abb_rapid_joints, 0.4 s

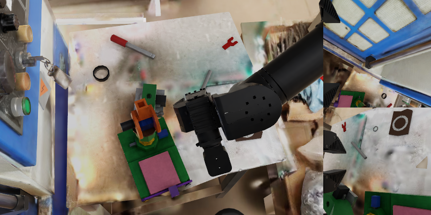R joints -109 -67 129 -142 39 19 92, 377 -281 142, 35 -40 -85, 49 85 -20, 32. L joints 136 39 -172 -118 -164 69 48, 265 234 528, 54 -9 -84, -16 -99 0, 108. Camera 169 35 1039, 26 -26 -93, -71 -71 0
T_ROB_R: MoveAbsJ [-109.5,-66.5,129.3,-141.8,38.6,19.4,91.9], vmax, fine, tool0;
T_ROB_R: g_MoveTo 32.5;
T_ROB_L: MoveAbsJ [136.2,38.7,-171.7,-118.4,-163.9,69.0,48.0], vmax, fine, tool0;
T_ROB_L: g_MoveTo 107.7;

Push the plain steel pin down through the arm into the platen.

T_ROB_R: MoveAbsJ [-103.0,-62.5,132.7,-137.8,39.7,41.5,89.0], vmax, fine, tool0;
T_ROB_R: g_MoveTo 32.8;
T_ROB_L: g_MoveTo 107.8;
